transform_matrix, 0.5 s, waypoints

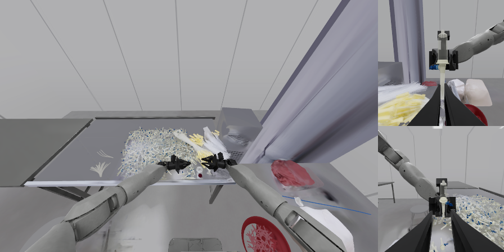R 528 -38 215, 1 97 25, 100 -1 -1, 27. L 533 56 180, 0 -97 25, -100 -1 -2, 5. Base. Camera 156 61 877, 74 0 -67, 0 -100 0
right matrix: 0.005 1.000 0.007 0.528 -0.247 -0.006 0.969 -0.038 0.969 -0.007 0.247 0.215; gripper: 0.027
left matrix: -0.017 -1.000 0.002 0.533 0.248 -0.006 -0.969 0.056 0.968 -0.016 0.248 0.180; gripper: 0.005
base: 0.000 0.000 0.000

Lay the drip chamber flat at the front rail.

right matrix: 0.017 1.000 0.012 0.528 -0.242 -0.007 0.970 -0.038 0.970 -0.019 0.242 0.215; gripper: 0.028
left matrix: -0.020 -1.000 0.002 0.528 0.248 -0.007 -0.969 0.052 0.969 -0.018 0.248 0.176; gripper: 0.000
